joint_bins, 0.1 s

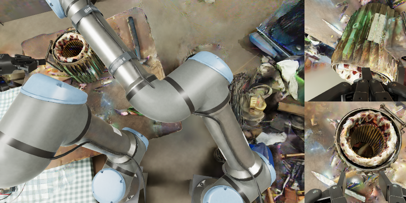R joints -44 -137 -31 -100 115 -91, 573 377 295, -29 32 -90, 70 72 3, 51. L joints -17 -104 -92 -104 51 -72, 423 546 240, 49 -55 -68, 51 81 -30, 0. Camera 81 -15 975, 29 12 -95, 14 -99 -8

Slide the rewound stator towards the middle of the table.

122 138 116 132 126 133 255 115 125 137 142 142 100 0
